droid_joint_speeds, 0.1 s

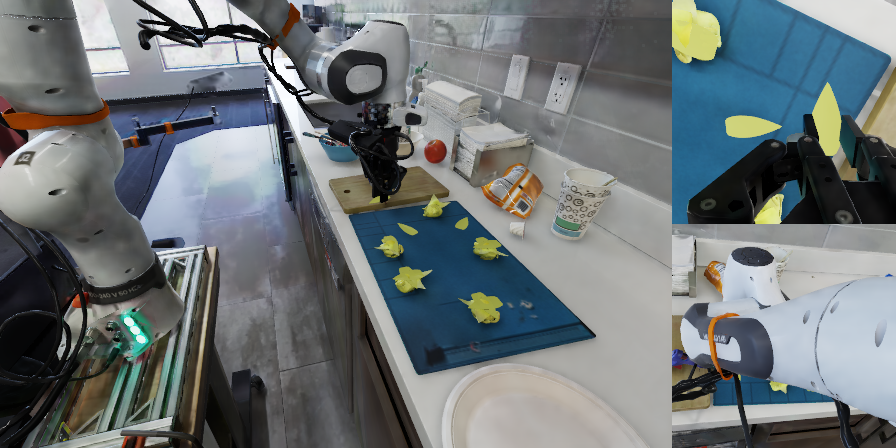R joints 5 7 7 -128 -2 136 -8, 529 108 79, 0 0 -100, -36 93 0, 24. Camera 289 -535 451, 17 82 -55, 97 -22 -4

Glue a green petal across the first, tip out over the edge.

[-0.07, 0.06, 0.07, 0.06, 0.04, 0.01, -0.75, 1.00]
